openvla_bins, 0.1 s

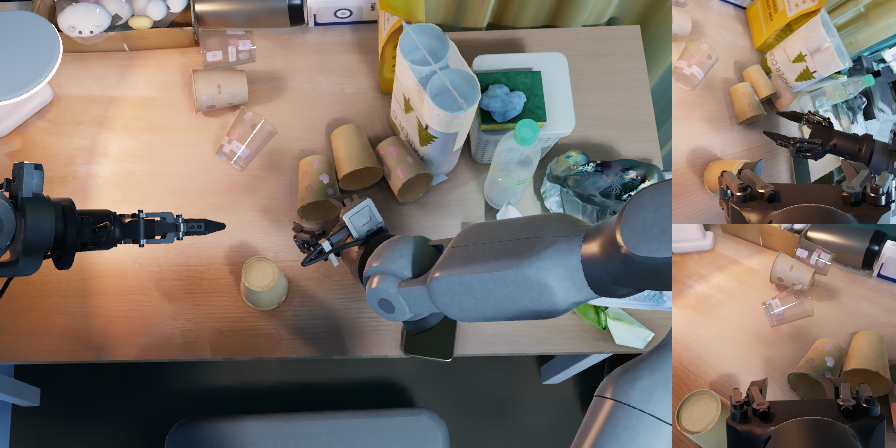R -31 -16 1288, -38 -25 89, 80 -57 19, 64. L -167 4 1123, 80 -2 60, 60 -2 -80, 88. Camera 1336, 0 -30 -95

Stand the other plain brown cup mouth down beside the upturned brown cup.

130 124 129 128 128 128 184 128 128 128 128 128 128 254
